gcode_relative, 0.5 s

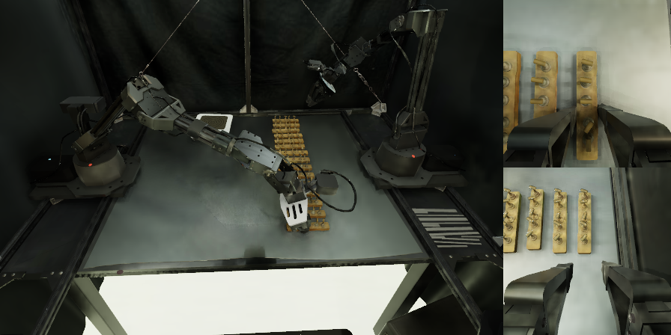R 363 -251 89, 2 64 -77, 100 -3 0, 27. L -218 -129 12, -1 -44 -90, -100 2 1, 22. Camera -696 24 588, 79 -3 -62, -4 -100 -1

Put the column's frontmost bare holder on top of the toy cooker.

T1 G91 G1 X0.0 Y0.0 Z0.0 A0.0 B0.0 C0.0 S26.8
T2 G91 G1 X1.6 Y2.5 Z46.0 A0.4 B-0.3 C0.0 S0.0
